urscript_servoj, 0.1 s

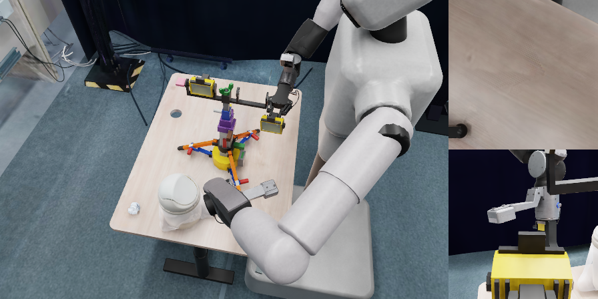R joints 15 73 -80 -96 55 -52 42, 201 -117 243, 14 99 -3, 98 -14 -11, 22. L joints -60 53 109 -93 20 -15 -43, 277 185 56, -11 -25 -96, -52 84 -15, 29. Camera 214 696 1121, 11 -59 -80, -98 -19 0
servoj([0.2538, 1.2702, -1.3892, -1.6699, 0.9565, -0.9023, 0.7397]) # right
rq_move(176) # right
servoj([-1.0522, 0.9202, 1.9110, -1.6160, 0.3510, -0.2572, -0.7462]) # left
rq_move(149) # left

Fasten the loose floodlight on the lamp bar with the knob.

servoj([0.2756, 1.3724, -1.3773, -1.6943, 1.0606, -0.9370, 0.8664]) # right
rq_move(219) # right
servoj([-1.0627, 0.9755, 1.9008, -1.6265, 0.3797, -0.3791, -0.6499]) # left
rq_move(191) # left
